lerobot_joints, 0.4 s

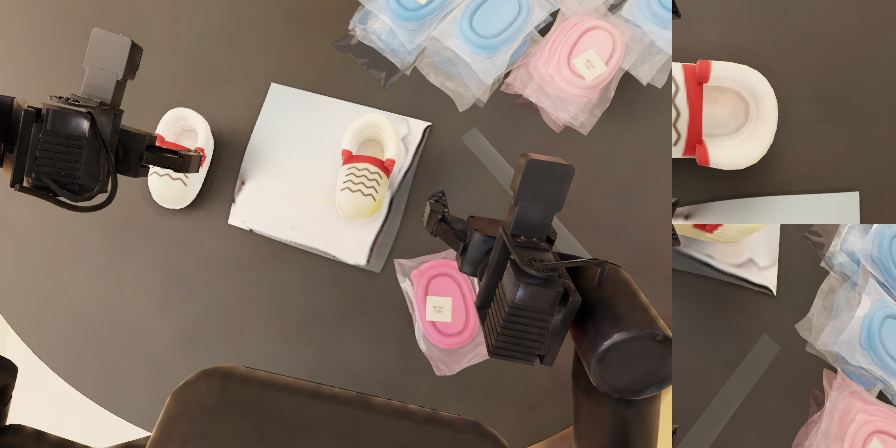R joints -4 -24 13 -136 -103 69 -88, 379 -123 146, 60 9 -80, 12 -99 -3, 103. L joints -23 93 -46 -132 120 29 47, 335 333 95, 34 0 -94, -1 -100 0, 103. Camera 164 12 824, 18 6 -98, 30 -95 0
{"right_j1.pos": -3.9, "right_j2.pos": -23.6, "right_j3.pos": 12.7, "right_j4.pos": -136.0, "right_j5.pos": -103.1, "right_j6.pos": 69.1, "right_j7.pos": -87.7, "right_grip.pos": 100, "left_j1.pos": -23.0, "left_j2.pos": 93.3, "left_j3.pos": -45.7, "left_j4.pos": -131.8, "left_j5.pos": 119.9, "left_j6.pos": 29.1, "left_j7.pos": 46.8, "left_grip.pos": 100}

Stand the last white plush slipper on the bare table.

{"right_j1.pos": -32.2, "right_j2.pos": -41.2, "right_j3.pos": 53.7, "right_j4.pos": -132.1, "right_j5.pos": -110.0, "right_j6.pos": 31.2, "right_j7.pos": -90.0, "right_grip.pos": 100, "left_j1.pos": -23.0, "left_j2.pos": 93.3, "left_j3.pos": -45.7, "left_j4.pos": -131.8, "left_j5.pos": 119.9, "left_j6.pos": 29.1, "left_j7.pos": 46.8, "left_grip.pos": 100}
